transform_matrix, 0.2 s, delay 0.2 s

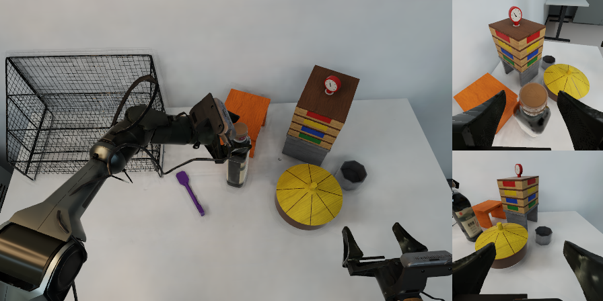R 184 -288 164, 97 3 -25, 3 -100 -3, 100. L 396 -32 225, 22 -83 -51, -97 -25 -1, 71. Camera 25 15 792, 50 -3 -87, -5 -100 0
right matrix: 0.246 0.025 0.969 0.184 -0.025 -0.999 0.033 -0.288 0.969 -0.032 -0.245 0.164; gripper: 0.100
left matrix: 0.116 -0.969 0.219 0.396 -0.496 -0.247 -0.833 -0.032 0.861 -0.012 -0.509 0.225; gripper: 0.071

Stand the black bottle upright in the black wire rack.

left matrix: 0.117 -0.969 0.219 0.396 -0.489 -0.248 -0.836 -0.032 0.864 -0.010 -0.503 0.226; gripper: 0.029
